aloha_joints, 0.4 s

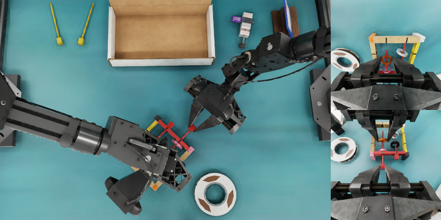R joints -12 14 44 90 39 -133, -51 -68 44, -53 54 -65, 72 70 0, 11. L joints -18 30 -3 3 62 116, -131 12 39, 5 -4 -100, 71 71 0, 30. Camera -166 4 766, 21 0 -98, -2 -100 0
[-0.314, 0.517, -0.051, 0.061, 1.077, 2.021, 0.48, -0.211, 0.239, 0.760, 1.568, 0.681, -2.330, 0.17]

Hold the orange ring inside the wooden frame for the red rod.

[-0.312, 0.517, -0.054, 0.059, 1.079, 2.023, 0.67, -0.211, 0.239, 0.760, 1.568, 0.681, -2.330, 0.00]
